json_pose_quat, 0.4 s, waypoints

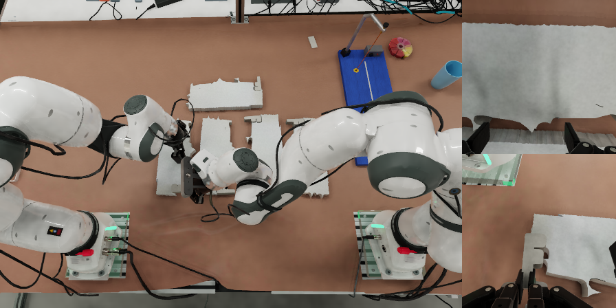R 141 192 74, -4 58 -82, 100 6 -1, 10. L 307 208 53, 0 -22 -98, 100 0 0, 88. Camera -64 18 1047, 33 2 -94, -1 -100 -2
{"right": {"position": [0.141, 0.192, 0.074], "rotation": [0.223, -0.652, -0.695, -0.205], "gripper": 0.010}, "left": {"position": [0.307, 0.208, 0.053], "rotation": [0.076, 0.704, 0.702, -0.078], "gripper": 0.088}}

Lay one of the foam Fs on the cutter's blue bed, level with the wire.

{"right": {"position": [0.143, 0.189, 0.078], "rotation": [0.220, -0.656, -0.692, -0.205], "gripper": 0.000}, "left": {"position": [0.306, 0.181, 0.047], "rotation": [0.073, 0.704, 0.702, -0.075]}}
